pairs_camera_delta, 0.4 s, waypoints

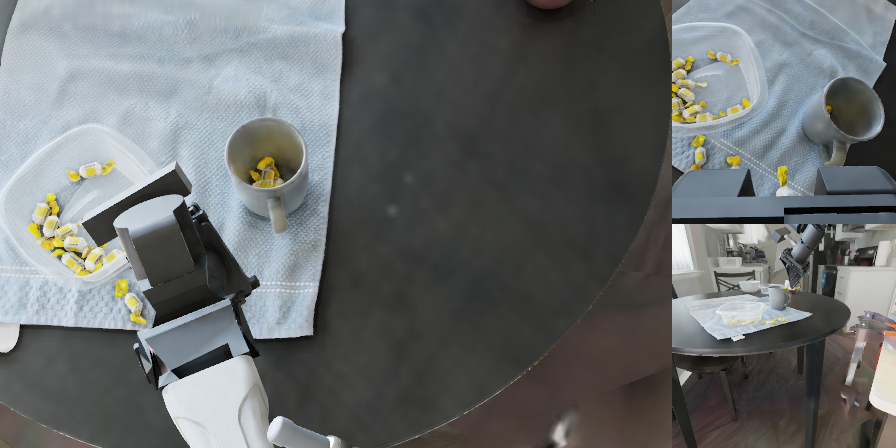R -115 50 913, -11 -34 93, 87 -50 -7, 10. Camera 1003, 0 -36 -93

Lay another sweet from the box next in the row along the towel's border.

position x=+3 y=+35 z=+83 rotation rx=+1.3 ry=-2.0 rz=-1.5 grip=-10
